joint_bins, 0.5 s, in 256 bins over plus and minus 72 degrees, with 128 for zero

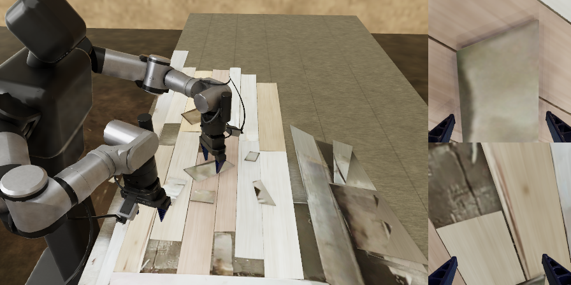R joints -66 -72 54 -122 -85 86 82, 314 -195 96, 0 0 -100, -96 27 0, 77. L joints -73 33 -49 -60 67 92 18, 466 133 24, 1 0 -100, 56 -83 1, 84. Camera 565 -887 875, -7 80 -59, 100 8 -1

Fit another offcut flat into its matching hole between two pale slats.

128 128 128 128 128 128 128 187 128 127 128 129 128 127 129 209
